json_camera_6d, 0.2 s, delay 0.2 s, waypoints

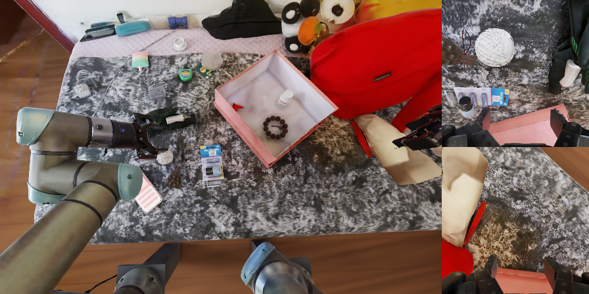R 468 -31 454, 2 27 96, -72 67 -18, 61. L -192 -28 599, 60 3 80, -20 -96 19, 76. Camera 713, 2 -26 -97
{"right": {"position": [0.468, -0.031, 0.454], "rotation": [0.694, 0.691, -0.204, -0.720, 0.671, -0.175], "gripper": 0.061}, "left": {"position": [-0.192, -0.028, 0.599], "rotation": [-0.774, 0.272, 0.572, -0.199, -0.962, 0.189], "gripper": 0.076}}

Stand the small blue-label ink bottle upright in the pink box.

{"right": {"position": [0.468, -0.031, 0.453], "rotation": [0.689, 0.696, -0.202, -0.724, 0.667, -0.175], "gripper": 0.062}, "left": {"position": [-0.183, -0.022, 0.595], "rotation": [-0.764, 0.266, 0.587, -0.189, -0.963, 0.191], "gripper": 0.076}}
